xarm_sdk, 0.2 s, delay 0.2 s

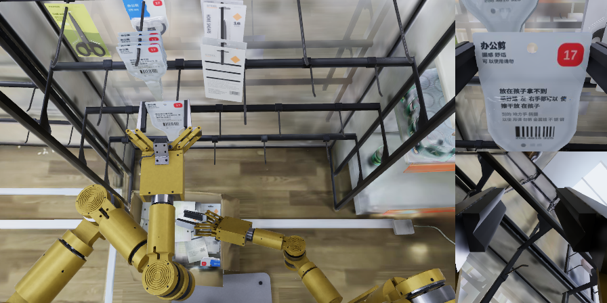R 327 99 596, 31 93 -20, -61 36 71, 43. L 481 76 1123, 99 0 -13, 0 -100 -1, 83. Camera 68 -50 1909, 35 -1 -94, -5 -100 -1
right.set_servo_cartesian([326.8, 99.2, 596.1, 105.7, 42.9, 172.3])
right.set_gripper_position(405)
left.set_servo_cartesian([481.0, 76.3, 1122.9, -173.3, -82.6, -6.8])
left.set_gripper_position(773)

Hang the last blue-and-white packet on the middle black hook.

right.set_servo_cartesian([326.9, 99.1, 596.0, 105.8, 42.9, 172.3])
right.set_gripper_position(418)
left.set_servo_cartesian([486.8, 104.3, 1233.8, -181.1, -80.6, 1.0])
left.set_gripper_position(661)
